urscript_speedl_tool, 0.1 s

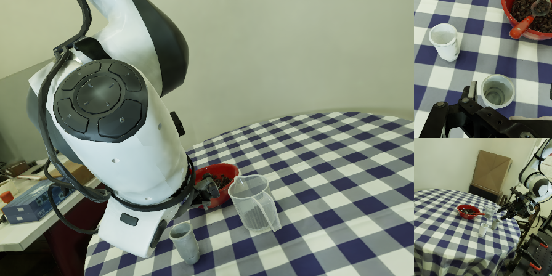R -135 262 428, -15 73 67, 97 -3 25, 85. Camera 362, -10 30 95, 95 32 0

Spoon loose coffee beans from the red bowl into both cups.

speedl(in_tool([0.098, 0.001, 0.034, -0.50, -0.07, 0.51]), a=5)
rq_move(25)
